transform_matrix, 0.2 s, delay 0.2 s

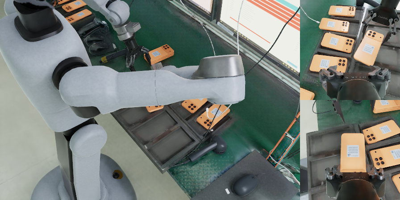R 345 -34 81, 8 45 -89, 98 -21 -2, 77. L 393 98 132, 15 -46 -88, -96 -27 -2, 98. Camera -135 -705 1063, 37 53 -77, 82 -57 0
right matrix: 0.200 0.977 0.078 0.345 0.865 -0.213 0.454 -0.034 0.460 -0.023 -0.888 0.081; gripper: 0.077
left matrix: 0.227 -0.963 0.145 0.393 -0.847 -0.268 -0.459 0.098 0.481 -0.019 -0.876 0.132; gripper: 0.098

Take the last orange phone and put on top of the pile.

right matrix: 0.052 0.998 0.023 0.361 0.878 -0.056 0.475 -0.004 0.476 -0.005 -0.879 0.081; gripper: 0.036
left matrix: 0.030 -0.999 0.017 0.365 -0.887 -0.035 -0.461 0.066 0.461 -0.001 -0.887 0.126
